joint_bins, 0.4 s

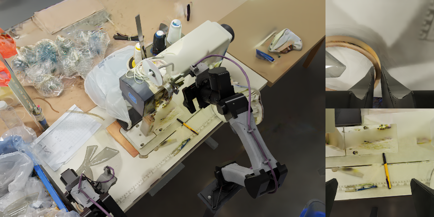R joints -16 58 74 -52 -13 -8, 272 -271 310, 83 0 -56, 0 -100 -1, 87. L joints 4 95 52 -45 16 82, 266 235 17, 5 -26 -96, -98 -20 0, 7. Camera -175 246 1255, 42 -35 -84, -63 -77 0

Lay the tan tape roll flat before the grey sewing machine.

128 128 128 128 128 128 255 100 114 114 136 126 99 0
